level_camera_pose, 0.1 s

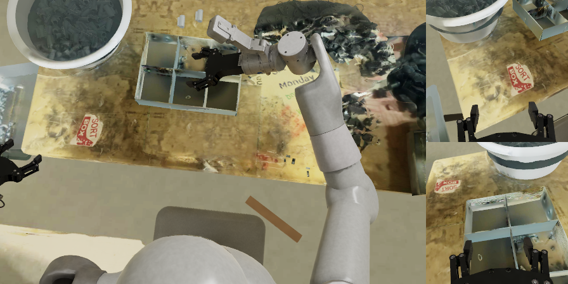R -43 847 365, -87 49 8, 15 11 98, 71. L -437 827 153, 37 59 72, 89 1 -46, 71. Camera 958, 0 98 21, 100 0 0
R489712341413549508515511598071 L391707288537559572589501454071

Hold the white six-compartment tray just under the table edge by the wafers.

R489715344420560508514505599071
